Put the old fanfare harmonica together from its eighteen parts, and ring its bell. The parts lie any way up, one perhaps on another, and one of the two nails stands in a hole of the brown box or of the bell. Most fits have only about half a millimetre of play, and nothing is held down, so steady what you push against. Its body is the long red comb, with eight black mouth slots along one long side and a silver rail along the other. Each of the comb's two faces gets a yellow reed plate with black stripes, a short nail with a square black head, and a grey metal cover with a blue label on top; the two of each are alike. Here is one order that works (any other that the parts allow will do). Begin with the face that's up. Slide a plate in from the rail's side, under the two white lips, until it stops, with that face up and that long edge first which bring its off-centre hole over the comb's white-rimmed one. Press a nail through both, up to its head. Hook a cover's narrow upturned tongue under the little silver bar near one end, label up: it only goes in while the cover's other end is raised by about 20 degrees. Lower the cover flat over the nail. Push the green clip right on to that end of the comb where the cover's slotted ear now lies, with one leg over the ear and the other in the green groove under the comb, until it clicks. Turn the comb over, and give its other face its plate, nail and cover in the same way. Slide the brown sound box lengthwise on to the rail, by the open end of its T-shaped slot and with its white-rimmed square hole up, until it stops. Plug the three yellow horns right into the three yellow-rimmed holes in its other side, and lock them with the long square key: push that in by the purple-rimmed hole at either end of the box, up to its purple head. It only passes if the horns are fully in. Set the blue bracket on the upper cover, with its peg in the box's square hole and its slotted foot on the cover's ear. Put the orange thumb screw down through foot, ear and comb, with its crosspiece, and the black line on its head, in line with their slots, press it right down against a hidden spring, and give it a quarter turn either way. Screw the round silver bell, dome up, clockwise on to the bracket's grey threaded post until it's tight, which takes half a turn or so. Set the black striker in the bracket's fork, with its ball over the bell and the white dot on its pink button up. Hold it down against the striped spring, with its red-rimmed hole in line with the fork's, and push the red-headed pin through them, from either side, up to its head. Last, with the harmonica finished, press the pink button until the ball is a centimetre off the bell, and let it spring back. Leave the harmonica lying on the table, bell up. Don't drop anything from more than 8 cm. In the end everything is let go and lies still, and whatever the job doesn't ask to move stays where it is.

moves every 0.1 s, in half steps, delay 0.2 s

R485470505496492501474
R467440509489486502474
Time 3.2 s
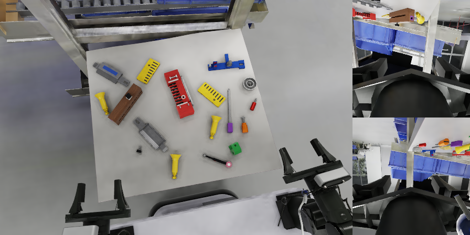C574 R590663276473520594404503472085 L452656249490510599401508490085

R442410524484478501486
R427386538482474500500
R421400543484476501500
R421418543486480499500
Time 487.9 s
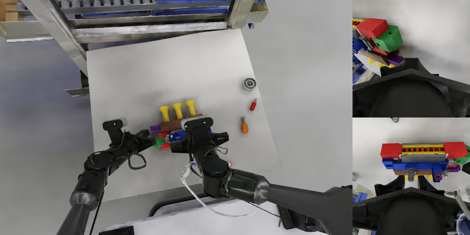C574 R515669288486576564402500478022 L476680287539572558413549498000

R503464486 L460438448499502514500
R518470494498500500500 L452450445496498520500
R534474503495502497500 L443458443493492523500
R545478510493504496500 L436464443493488525500
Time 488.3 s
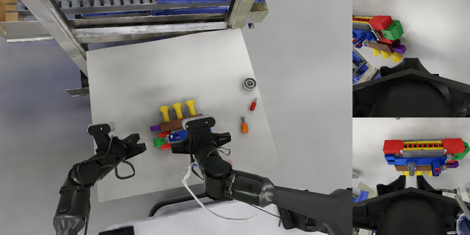C574 R516664287486576564402500478022 L470669279536574557410544501000

R565496522489506494500 L430470446493482525500
R578510529487506493500 L427474448495478525500
R578518529487506493500 L428478454495478525500
R576522526487504495500 L425478457497474526500
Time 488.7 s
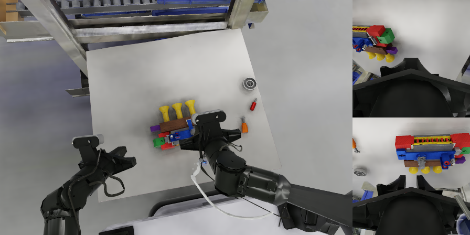C574 R525662290490579561402501482022 L461664268523581554405531494000

R570526525486502499500 L425478459498472526500
R565528522487502501500 L428478464499472524500
R563532520487504503500 L427478466501472525500
R564536518487504503500 L427478466501470525500
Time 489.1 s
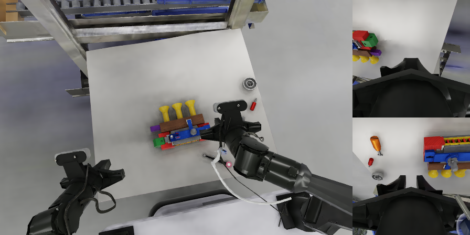C574 R540665295495583556401504486022 L452660259506585553403518482000

R560536515489504506500 L429478468501472523500
R552540513491504506500 L436478474502474521500
R543540509492502509500 L445480482504478519500
R533538509492502509500 L451484490504482517500
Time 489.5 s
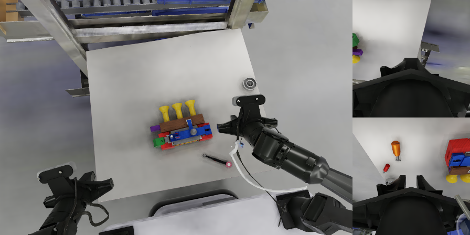C574 R553670298498586551401503490022 L443657251490586551405507469000

R523532507494502509500 L456486495505484515500
R509524504494502507500 L463490502503488513500
R499524504496500507500 L471492510504492511500
R493526503496500507500 L476494515504496509500
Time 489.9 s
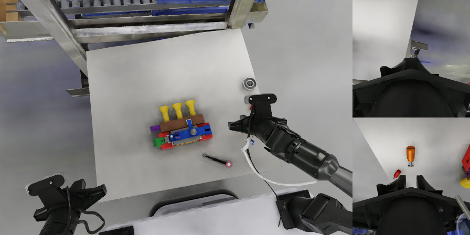C574 R560674299498587549400502493022 L439655247482585550408502462000

R489528504496498507500 L480494518505498507500
R489530504496500507500 L480494518505498507500
R489530504497500505500 L482494519505498507500
R489534504 L482494519505498507500
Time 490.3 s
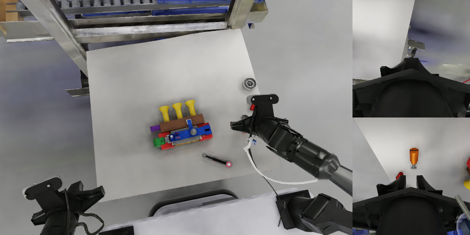C574 R561676299497587549400501493022 L439654246480584550408502460000

R489534506 L486496516503500505500
R489528504 L492498510
R489522504 L497500505
R487520501497500505500
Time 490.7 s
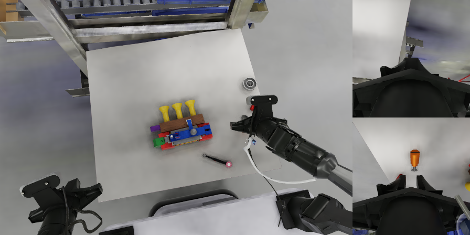C574 R561678300497587549400501492022 L436654248477583551409500460000

R487518501
R487518501
R487518501
R490514500
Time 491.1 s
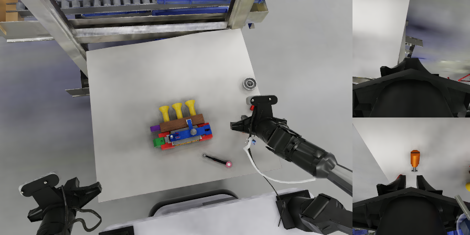C574 R561679300497587549400501492022 L436654248477583551409500460000

R492510498
R497506497
hold
hold
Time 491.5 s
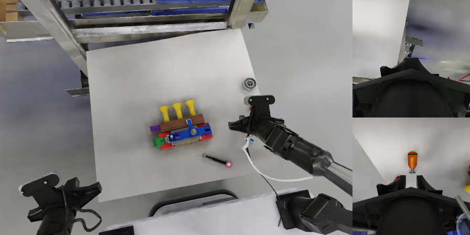C574 R560680300495587548400499492022 L436654248477583551408500460000

hold
hold
R510488500487506495511
R522476501473510492511
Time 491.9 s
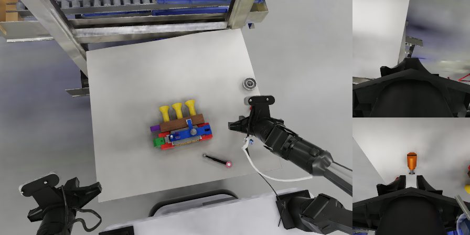C574 R560681300495588548400499493024 L436654248477583551408500460000

R522478492461508490506
R516488483453502490500
R505504475450496493500
R498510473454494496500
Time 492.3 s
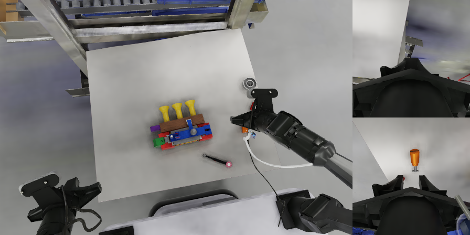C574 R562678300500594533400501498032 L436654248477583551408500460000

R495508474464494498500
R495506476471494500500
R494506478473494500500
R492506478473494500500
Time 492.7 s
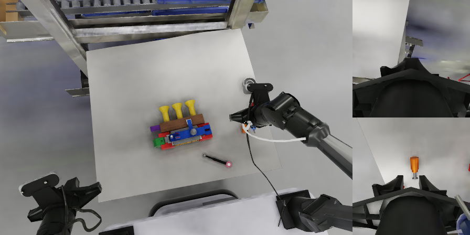C574 R561680298500599513400501496032 L436654248477583551408500460000

R491506476471494502500
R495502476477494501500
R496498479484496501500
R500494482490496500500
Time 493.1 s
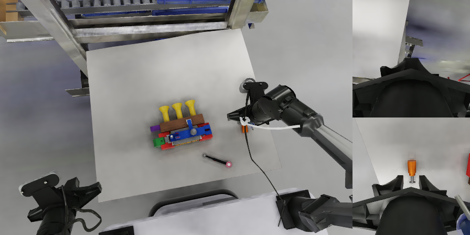C574 R560682298499600503400499494032 L436654248477583551408500460000

R499492484492498500500
R499492484492498500500
R499492484492498500500
R501492486494500501500
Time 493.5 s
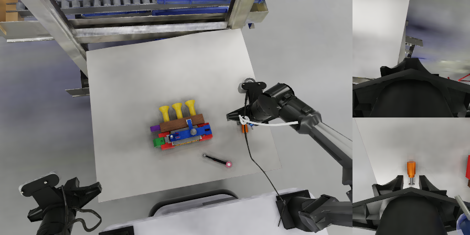C574 R560683297499600501400499493032 L436654248477583551408500460000

R502494490
R501496496
R500496498
R500496500
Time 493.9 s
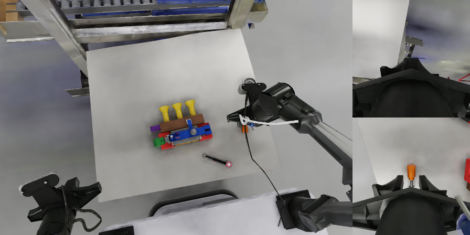C574 R560682295499600498400499493032 L436654248477583551408500460000

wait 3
R502508500502498498500
R502516498
R502524498501496496500
R504524499
R502526500
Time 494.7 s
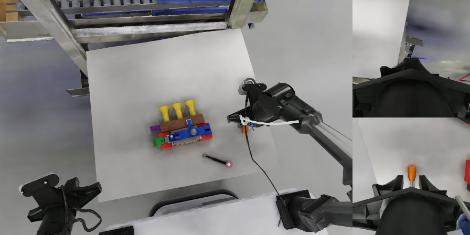C574 R560683295500600497400500493032 L436654248477583551408500460000

R500530500
R500532500
R498530502500498498500
R495526503500498500500
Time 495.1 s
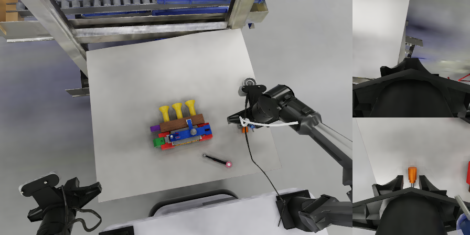C574 R561684295500600498400499492032 L436654248477583551408500460000

R495522503
R498520502
R498518500
R498516500
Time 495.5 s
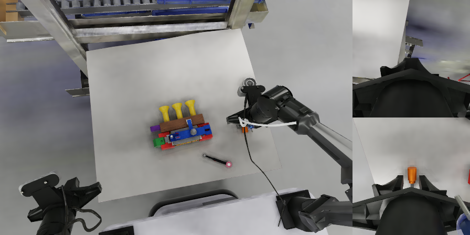C574 R560686295499600498400499492032 L436654248477583551408500460000

R498518498
R498518498
R498514498
R498508500
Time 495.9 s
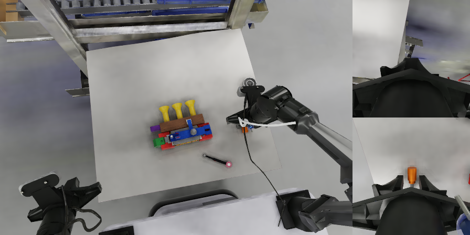C574 R560687295499600498400499492032 L436654248477583551408500460000

hold
hold
hold
hold
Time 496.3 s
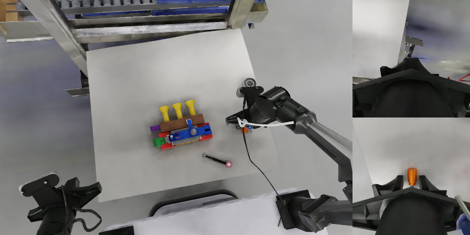C574 R560688295500600498400499492032 L436654248477583551408500460000

R500500500500500500468
R500500500500500500468
R500500500500500500482
R500500500500500500484
R500500500500500500484
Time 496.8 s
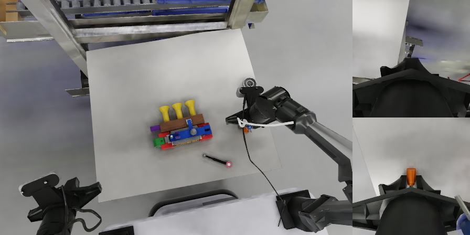C574 R560688295500600498400499492017 L436654248477583551408500460000

R500500500500500500484
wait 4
R494478501502502502490 L519498525507508495530
R489456502503506507490 L539496547514516491530
R485446501503506507490 L544494554518518492521
R474448497503512515490 L555490559521520488500
R463456490500520520490 L561490560521520486500
